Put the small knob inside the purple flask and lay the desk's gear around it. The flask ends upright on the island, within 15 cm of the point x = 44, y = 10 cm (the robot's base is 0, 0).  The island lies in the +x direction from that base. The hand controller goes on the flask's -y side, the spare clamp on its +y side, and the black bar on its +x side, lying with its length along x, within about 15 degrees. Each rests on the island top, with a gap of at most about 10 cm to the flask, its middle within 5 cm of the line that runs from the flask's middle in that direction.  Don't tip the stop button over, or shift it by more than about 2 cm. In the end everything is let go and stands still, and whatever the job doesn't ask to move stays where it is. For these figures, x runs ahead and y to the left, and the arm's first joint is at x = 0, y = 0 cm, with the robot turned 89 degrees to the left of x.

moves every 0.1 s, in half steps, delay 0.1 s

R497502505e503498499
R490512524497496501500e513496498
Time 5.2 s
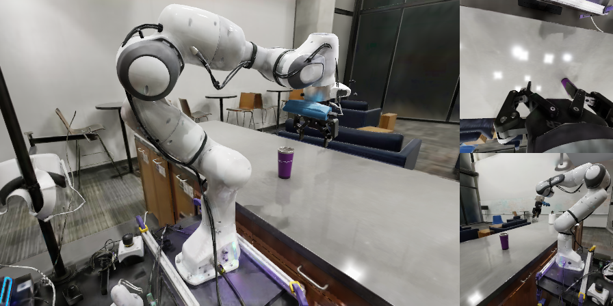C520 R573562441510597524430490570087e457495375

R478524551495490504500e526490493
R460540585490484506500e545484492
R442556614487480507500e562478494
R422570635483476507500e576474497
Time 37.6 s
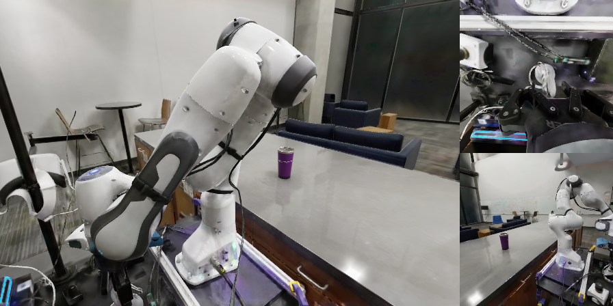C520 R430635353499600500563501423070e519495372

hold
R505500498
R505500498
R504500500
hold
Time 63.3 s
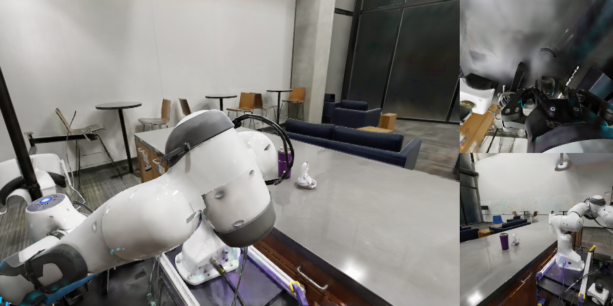C520 R385652365485598512436499423057e499539329

R490508506
R490504506
R493504505
R493504505
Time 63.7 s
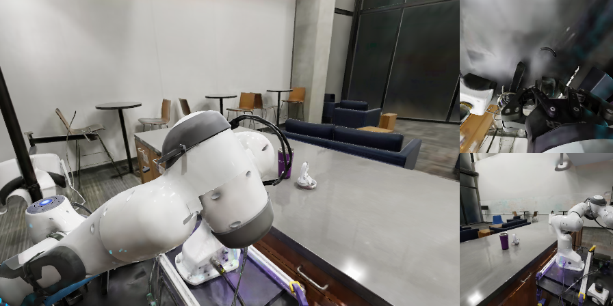C520 R385653366485598512436500423057e498539329

R495504506
R495504506
R495502504
hold
hold
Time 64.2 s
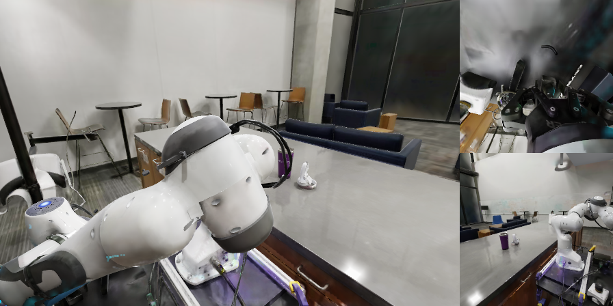C520 R384653366484598514436500423057e498541328

hold
hold
hold
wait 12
R503500499498502499460
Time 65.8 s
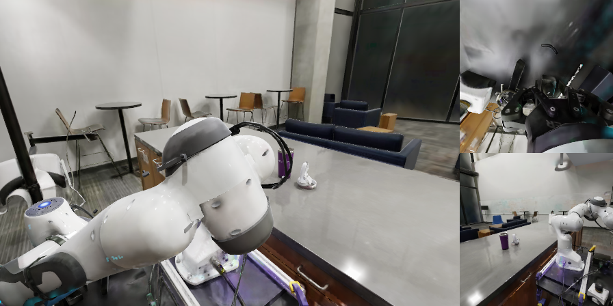C520 R384653367484598514436500423057e498541328

R503500499498502499460
R503498499498502499460
R503500499500502500460
R502498501500502500464
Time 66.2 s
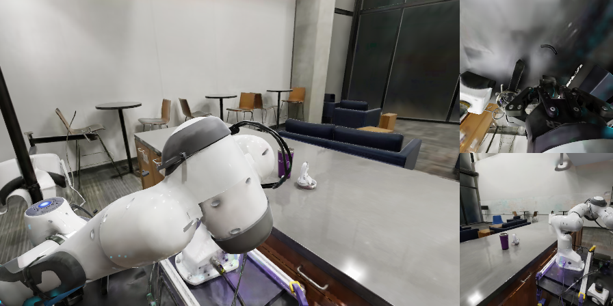C520 R384653366484598514436500423036e498541328

R502500501501500498464
R502500501501500498464
hold
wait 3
R509456496
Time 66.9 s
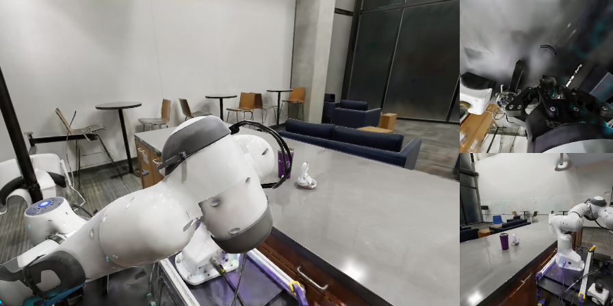C520 R384653366484598513435500424036e498540328

R515414490
R527378487499502502490
R543362487496504503490
R577372504493512501490
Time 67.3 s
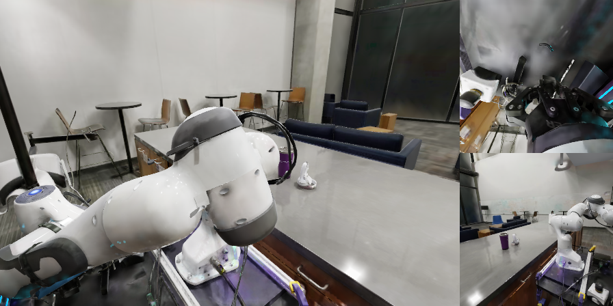C520 R384642366485598515435501424036e502537331

R598390524492518498490e612424570
R606406551490524497490e607436572
R604416568489526494490
R585430579490524497490
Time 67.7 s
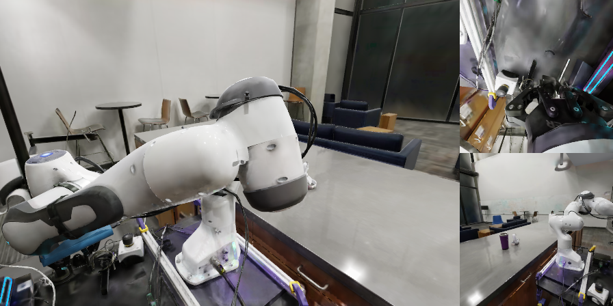C520 R396624369488599512428499431036e516527338

R565442579492522498490
R549452578494520499490
R538456579496518498490
R531456582497518501490
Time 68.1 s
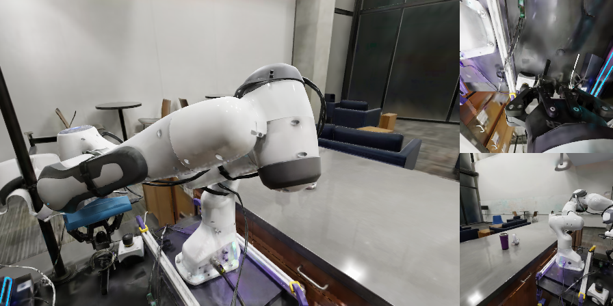C520 R406616381492599507420498440036e523522345

R527456582497516501490
R522458586499516502490
R520460592499516502490
R516462594500516500490
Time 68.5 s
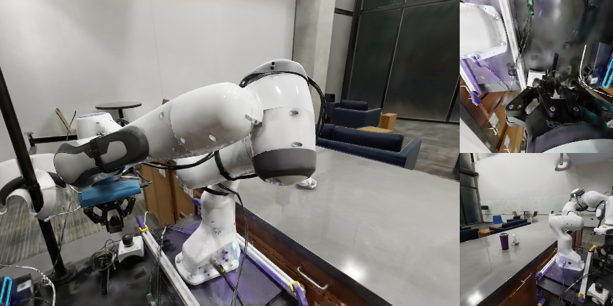C520 R411611393495600504414498449036e523520346

R514464598500514500490
R512466601500514500490
R511468599500514500490
R511472600500514500490
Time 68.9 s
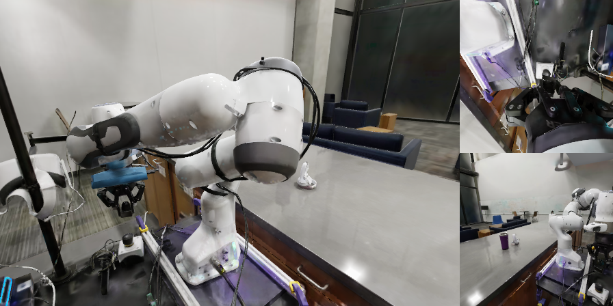C520 R414607407497600503409498459036e517519344

R510476598500512500490e424496476
R509478595500512500490e418488484
R509480595498512499490
R511480596498512499490
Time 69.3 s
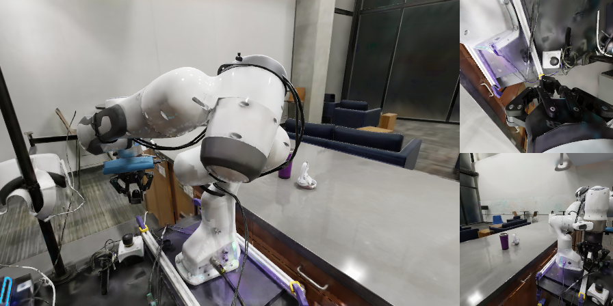C520 R416604421498600503405499468036e507517342

R508478592498512499490
R511478591498512499490
R512480592500512500490
R514482593499512502490
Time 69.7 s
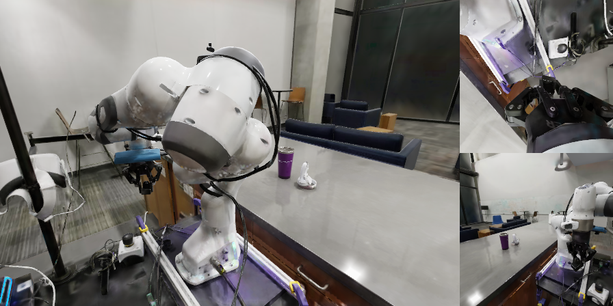C520 R421603435500600501403500478036e495513342

R520484596501512503490
R526484597503512504490
R529486596504512502490
R535486593504512502490
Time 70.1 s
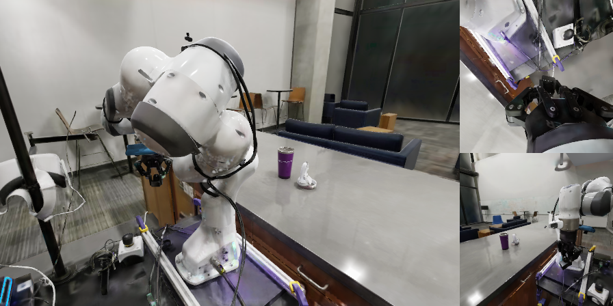C520 R426602447501600498401501488036e484508346

R539488593504512502490
R541488589505512503490e442476537
R546490589505512503490e444478538
R551490588506512501490
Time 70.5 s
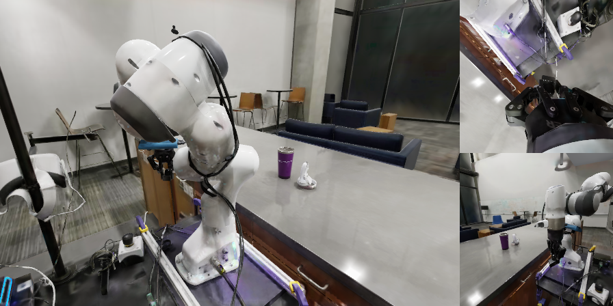C520 R434601458501600497400501498036e476504352

R552490586506512501490
R555492585509512500490
R556492586509512500490
R557494584509510500490
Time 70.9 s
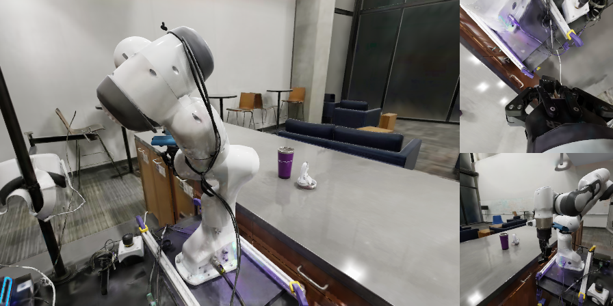C520 R444601469501600498400501508036e468501358

R558494583509510500490
R560494583509510500490
R561494582509510500490
R563496583509512500490
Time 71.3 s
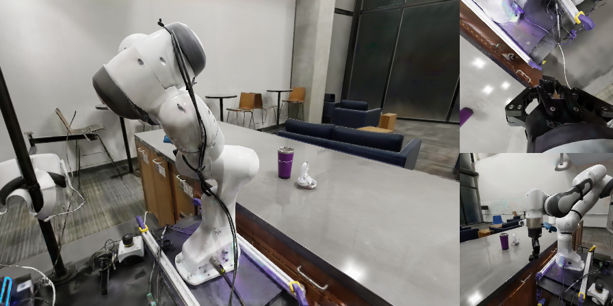C520 R455602478501600499401501517036e463498365

R565496584508512497490
R565496584508510497490
R565496584510510498490
R565498584510510498490
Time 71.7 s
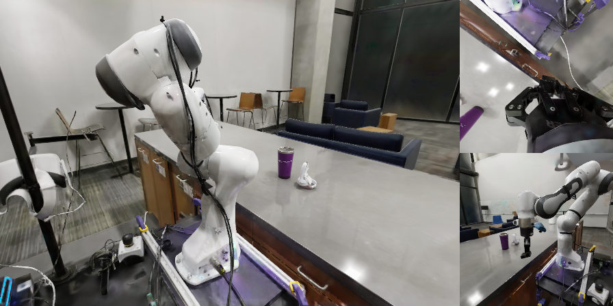C520 R466603488503600501404502527036e460494375

R565498582510512498490
R565498582510512498490
R567498583511512497490
R565498582509512496490
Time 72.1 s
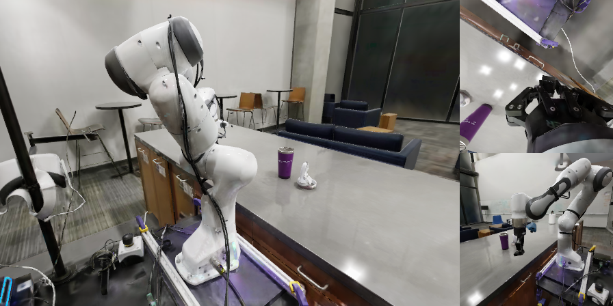C520 R477603497503600503406502535036e460490386

R565500582509512496490
R565502584509514496490
R562502584511514497490
R562502584512516495490
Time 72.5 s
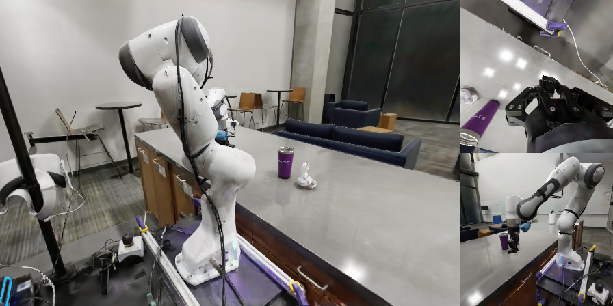C520 R489604505505600504410503543036e463487398

R564502585512516495490
R562502584510514494490
R562502584509514496490
R561500586511516497490
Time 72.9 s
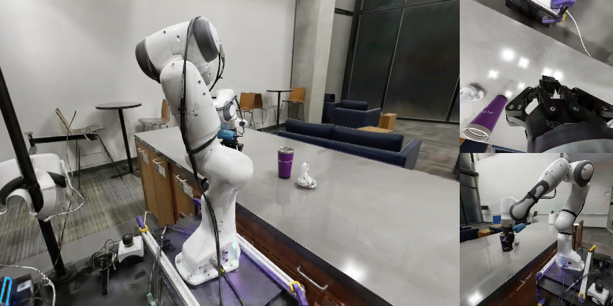C520 R499605513507600506414504550036e467485408

R560500588511516497490
R560502588511516497490
R560502588513514498490
R557502589513514498490
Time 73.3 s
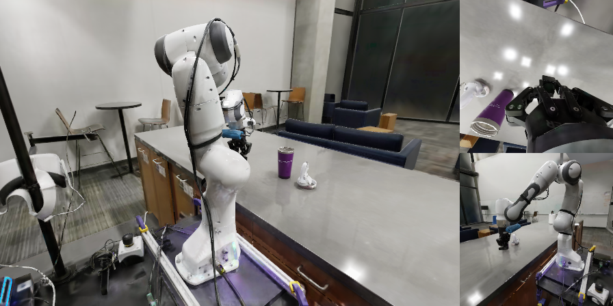C520 R513607523511599506420505560036e477484419

R557502589513514498490
R557502589513514498490
R556502588513514500490
R556504586513514500490
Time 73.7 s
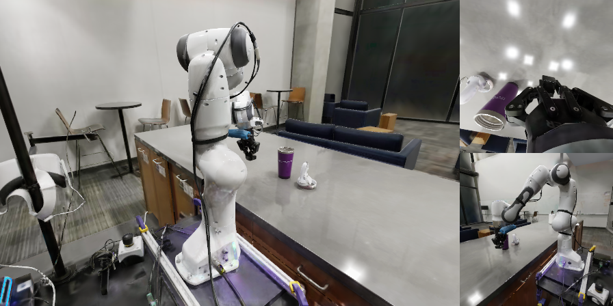C520 R525608531515599507426506567036e491485426

R559506585514514503490
R558508583512514502490
R562518575512514502490
R561526568511512501490
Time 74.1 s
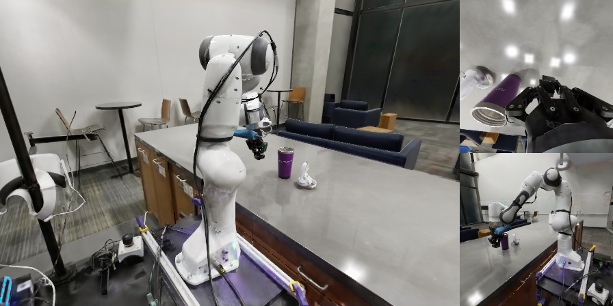C520 R537610538516598509432504574036e505488432

R552528561510510503490
R532540555510506503490
R512546549509502500490
R495534545509500500490
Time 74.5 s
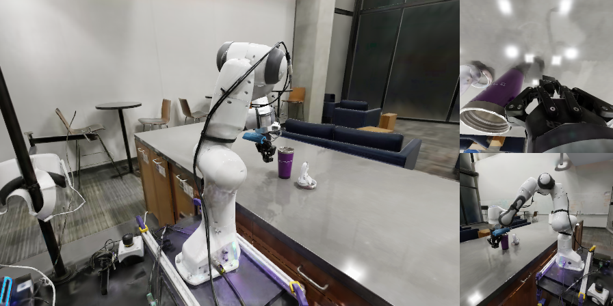C520 R549617542516598509438503578036e517493437

R481532540509498500490
R478526538510496498490
R480518534508496497490
R480514534508496497490
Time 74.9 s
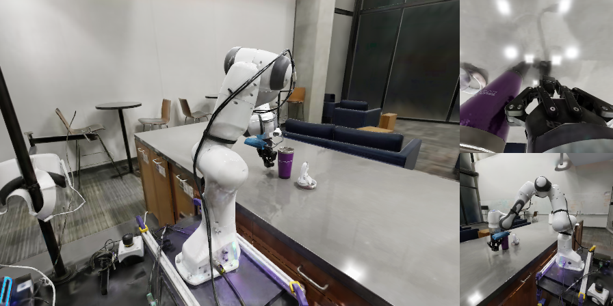C520 R550625543515598509439502579036e522497440

R481510533508496497490
R481508533510496498490
R481506533510494498490
R479502532510494498490
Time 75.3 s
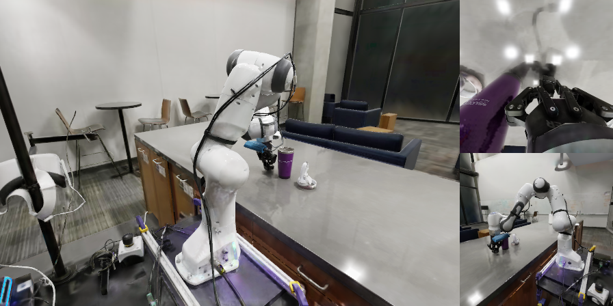C520 R550629543516598509439502579036e523498442

R479502532508494497490
R479502532508496497490
R478504529507496499490
R476502528507496499490
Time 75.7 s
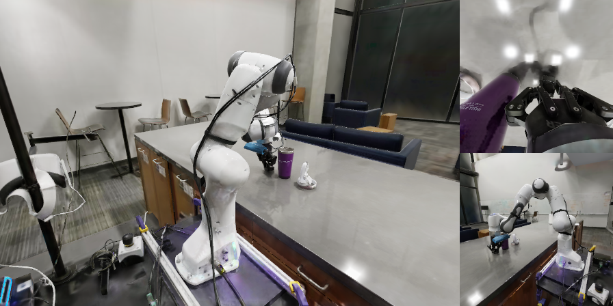C520 R551630544516598510439502579036e524499443

R477502526507496499490
R475502525506496501490
R475502525506494501490
R474502525506494501490
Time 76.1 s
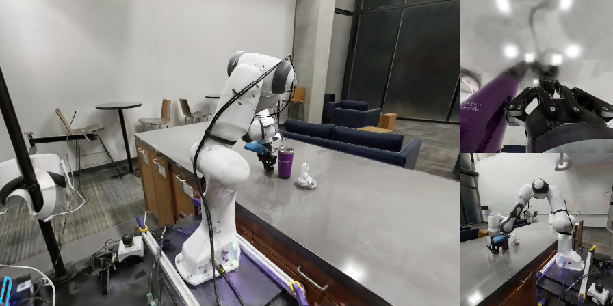C520 R551631544517598510439503580036e524500443

R474502523506494501490
R474502523506494501490
R476500519506496501490
R484500514
R490500506
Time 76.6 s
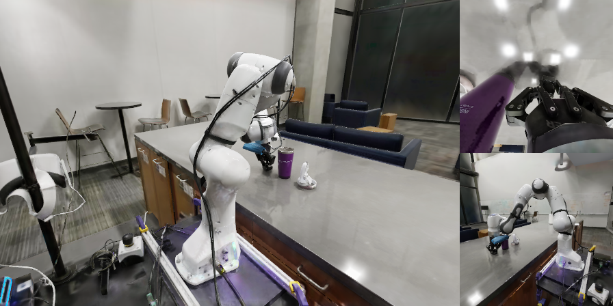C520 R548631547516598512438501578036e523500444

hold
hold
hold
hold
R502500496500500500515
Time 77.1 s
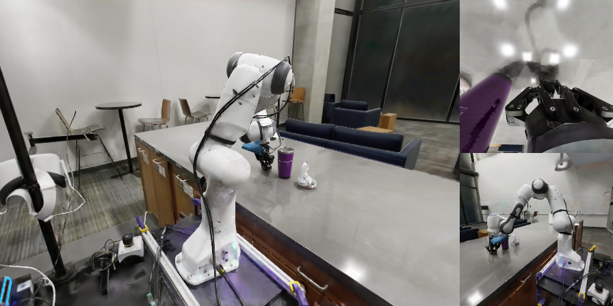C520 R547631548516598513438500578036e523500445

R502500496500500500515
R502500496500500500515
R502498496500500500510
R503494499
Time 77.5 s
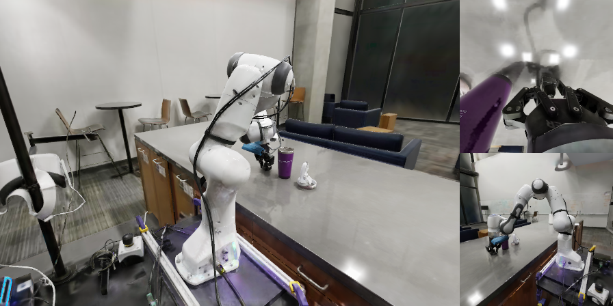C520 R547632547516598513438499578050e523500445

R502490501
R502490501
R502492501
R502492501
R502492501
R503492499
R495452493
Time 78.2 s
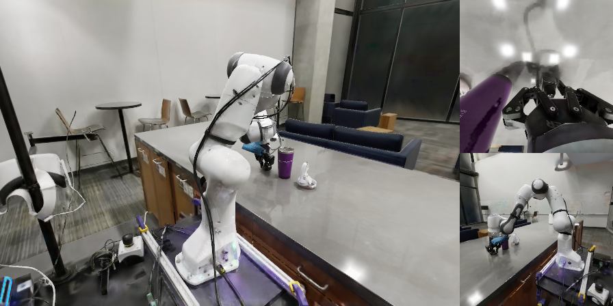C520 R547631547516598514438499578051e523500444

R486412488
R465388468497496501500
R447382443491492500500
R431414421489488499500
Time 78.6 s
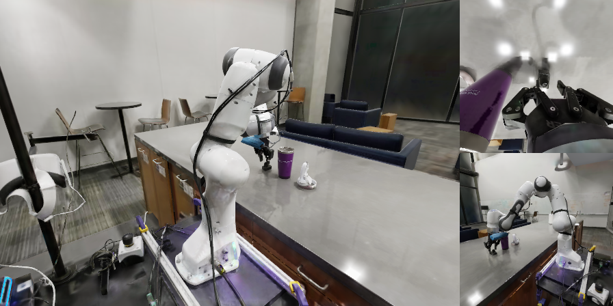C520 R545620549515598516438496578051e518495440

R424450408488484498500
R426478405488484498500
R428490406488482501486
R429492411490482502486
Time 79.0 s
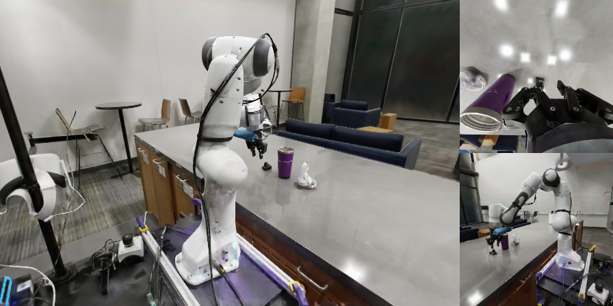C520 R533611540513598514432499574050e504488432

R432488419493482501488
R432486423494482499500
R430484427495482497500
R426482430496482498500
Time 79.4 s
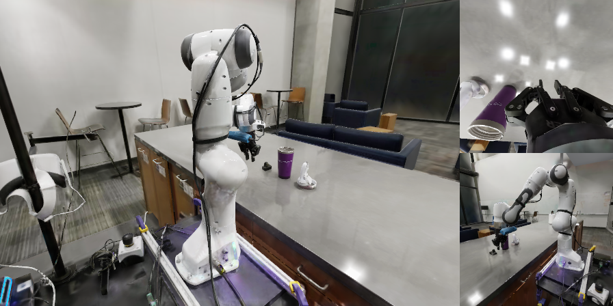C520 R523611529510599511427500568037e490484426

R423482428496482500500
R424480426496480500500
R425480427494480499500
R425480427493480501500
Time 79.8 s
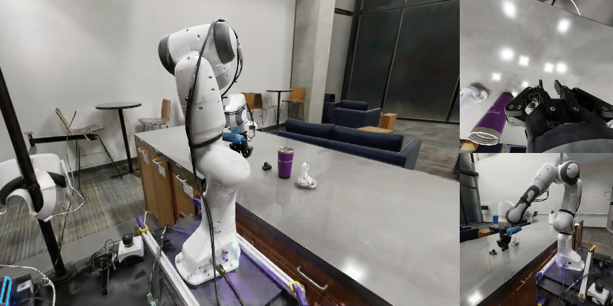C520 R511610521509599510421501562037e477484418

R423480428495480502500
R422480430494482503500
R419480430495480504500
R417480429495480504500
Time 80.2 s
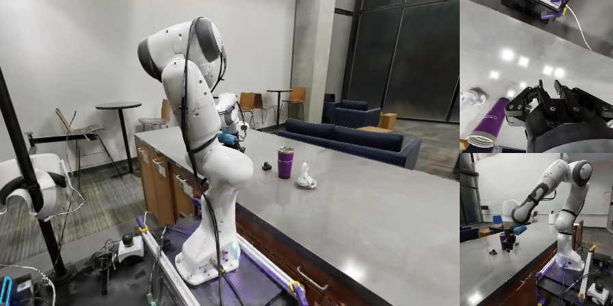C520 R501609511508599508416502555037e467485407

R419480430495480504500
R417480429495480504500
R417482429495480506500
R416482431495480506500
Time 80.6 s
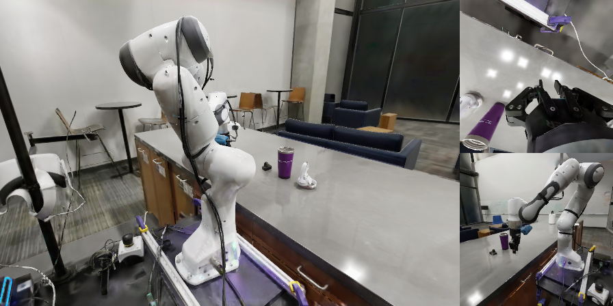C520 R489607502507600506412503548037e462488395

R416482431496480507500
R415482430496480507500
R417482429496480507500
R416482429496478507500
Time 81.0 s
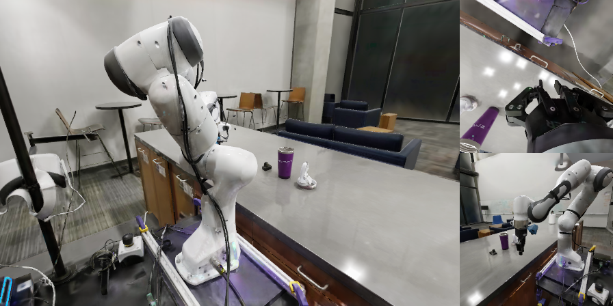C520 R478606493505600505409503541037e460491382

R416482429496478507500
R417482429496478507500
R416482429496480507500
R415482426496480507500
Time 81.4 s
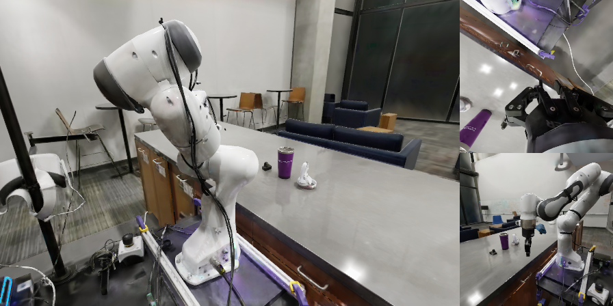C520 R467604484504600503405503532037e461496370

R416484427496482507500
R416484424496482507500
R416484424495482504500
R416486424495482504500
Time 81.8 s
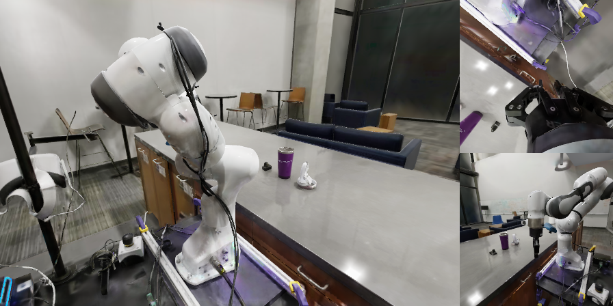C520 R457603474502600502403502523037e466502359

R417486422495484504500
R417488421497484505500
R420488420498484504500
R423488414498482504500
